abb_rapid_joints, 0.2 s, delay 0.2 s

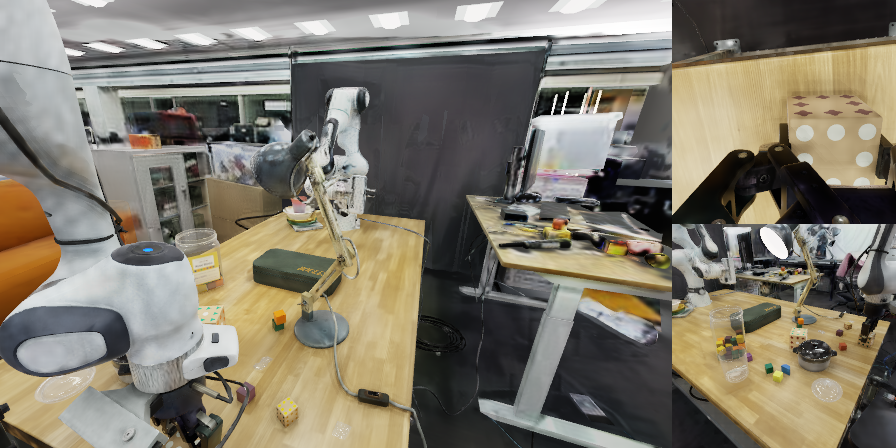R joints -22 26 2 -154 18 180 -45, 345 -150 32, -1 1 -100, -9 100 1, 54. Camera 200 -494 515, 82 47 -32, 50 -86 2
MoveAbsJ [-21.8,26.0,1.9,-154.2,17.6,180.1,-44.8], vmax, fine, tool0;
g_MoveTo 54.3;

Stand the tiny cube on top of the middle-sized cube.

MoveAbsJ [-20.9,24.5,1.1,-154.5,17.6,178.8,-44.5], vmax, fine, tool0;
g_MoveTo 87.6;
